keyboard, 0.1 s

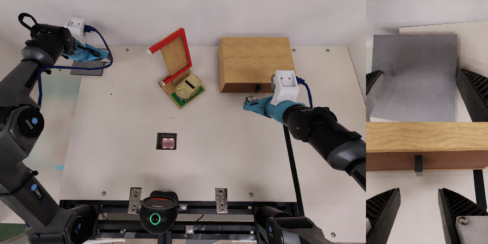R 258 522 227, 1 82 57, 100 -1 -1, 48. L -367 560 425, -16 89 43, 98 18 0, 93. Camera 585, -1 96 28, 100 1 0

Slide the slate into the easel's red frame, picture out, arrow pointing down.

L> f1
